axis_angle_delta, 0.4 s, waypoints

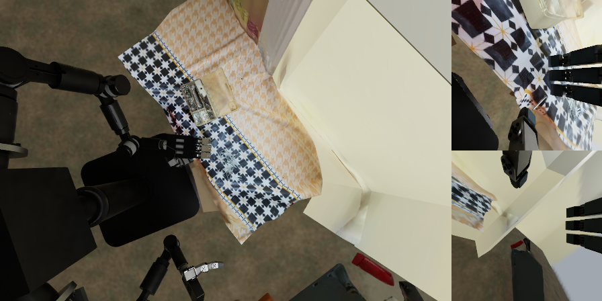R 344 -468 196, 92 0 -39, -1 100 -3, 114, tips -112 -40 144, -161 -174 131, -136 -196 131, -109 -214 123. L 402 41 4, 15 -9 -98, 97 19 14, 59, tips -111 59 135, -120 127 130, -96 145 130, -70 164 128. Camera 519 -35 1200, 2 4 -100, 93 -37 0

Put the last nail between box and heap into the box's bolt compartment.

right position: 0.0 0.0 0.0; rotation: -0.95 0.28 -0.12 0.1; thumb: 0.0 0.0 0.0; index: 0.1 0.1 0.0; middle: 0.1 0.1 0.0; ring: 0.0 0.0 0.0
left rotation: -0.50 0.37 0.78 0.3; gripper: 3.7; thumb: 0.0 0.5 -0.3; index: 1.2 -1.5 -0.4; middle: 1.4 -1.8 -0.5; ring: 1.2 -1.8 -0.5
